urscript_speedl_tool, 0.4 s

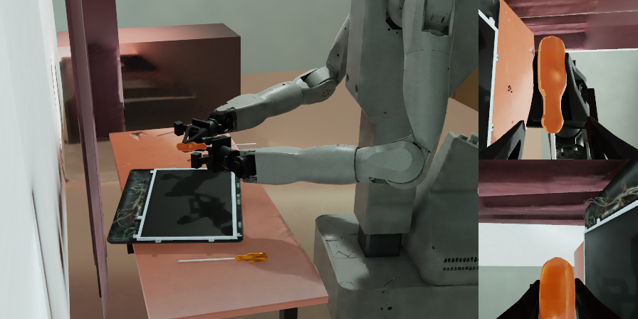R -166 714 1772, -51 8 -86, -1 99 10, 29. L -103 709 1745, -59 6 81, 0 -100 7, 52. Base. Camera 877, 0 39 92, 100 0 0

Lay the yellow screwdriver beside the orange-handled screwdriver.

speedl(in_tool([0.000, 0.000, 0.000, 0.00, 0.00, 0.00]), a=5) # right
rq_move(255) # right
speedl(in_tool([0.002, -0.006, 0.029, 0.02, 0.00, -0.01]), a=5) # left
rq_move(104) # left
set_base([0.000, 0.000, 0.000])
